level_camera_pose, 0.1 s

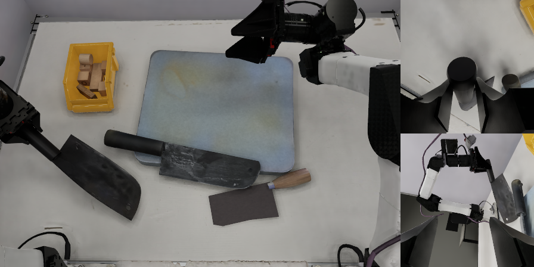R 58 481 433, -100 -9 1, -9 98 16, 71. L -377 583 289, -18 97 16, 63 -1 78, 32. Camera 736, -2 90 43, 100 3 0
R515620358400491501491598516071 L406646322482597516563499578032

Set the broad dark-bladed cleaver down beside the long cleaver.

R515621358400491501491598515072 L403654320478597512568507573000
